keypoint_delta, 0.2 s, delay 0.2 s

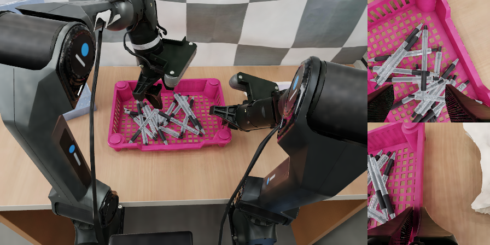R 123 537 434, -35 80 49, 93 37 6, 7. L -38 473 460, 21 98 -7, -39 2 -92, 59. Camera 581, 2 78 62, 100 -2 0

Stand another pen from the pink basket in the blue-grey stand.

R500502499504504496493500495 L518516493512500535482502462
